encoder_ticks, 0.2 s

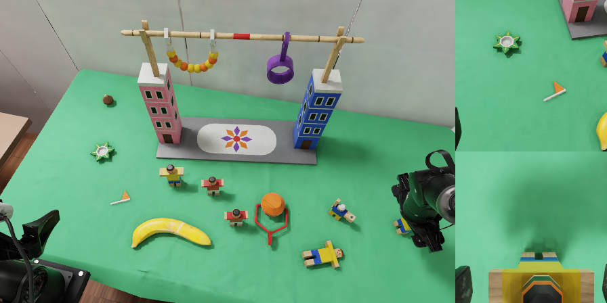R joints -9 99 -50 -31 38 85, 303 -429 63, 11 -32 -94, -95 -32 0, 84. L joints 1 1 -29 -2 69 -2, 99 302 240, 80 -1 -61, 2 -100 4, 100. Camera 10 -66 724, 49 11 -86, 21 -98 0
1941,3173,1479,1698,2481,3018,84,2061,2056,1723,2030,2835,2030,100

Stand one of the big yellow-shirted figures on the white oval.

1936,3185,1481,1686,2475,3033,84,2061,2056,1723,2030,2835,2030,100
